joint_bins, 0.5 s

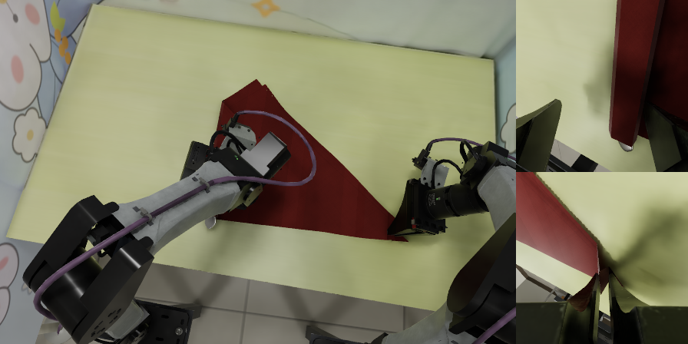R joints -20 115 71 -59 -25 -25, 269 -258 15, -5 47 -88, 2 -88 -47, 9. L joints -33 101 60 -45 -36 -29, 279 143 42, 36 47 -81, 4 -87 -49, 87. Camera 88 -3 802, 30 6 -95, 18 -98 0

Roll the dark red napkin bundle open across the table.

128 128 127 129 128 129 0 140 116 129 120 131 141 255
